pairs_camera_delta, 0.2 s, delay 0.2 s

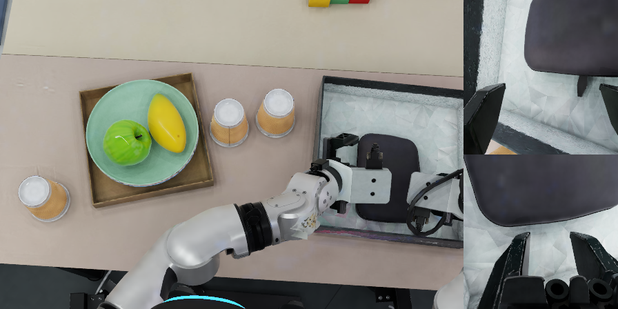R 326 62 890, -23 -4 97, 18 -98 0, 34. L 194 15 881, 54 -24 81, 0 96 28, 79. Camera 911, 0 -30 -95

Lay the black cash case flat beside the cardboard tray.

R: position x=+2 y=+3 z=+18 rotation rx=+0.4 ry=+1.1 rz=-1.5 | L: position x=+3 y=+4 z=+15 rotation rx=+2.6 ry=+0.3 rz=+2.1 grip=+1
